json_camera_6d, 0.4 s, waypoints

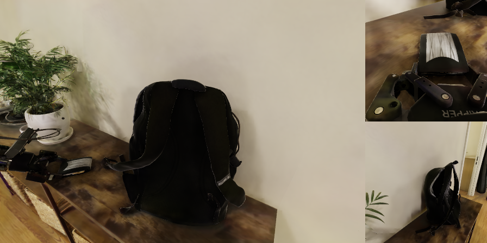R -480 193 720, 80 33 50, 32 47 -82, 88. Camera 554, 5 -87 -49
{"arm": {"position": [-0.480, 0.193, 0.720], "rotation": [0.509, -0.816, -0.273, 0.321, 0.474, -0.820], "gripper": 0.088}}

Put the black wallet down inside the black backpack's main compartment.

{"arm": {"position": [-0.481, 0.193, 0.719], "rotation": [0.510, -0.815, -0.275, 0.316, 0.475, -0.821], "gripper": 0.060}}
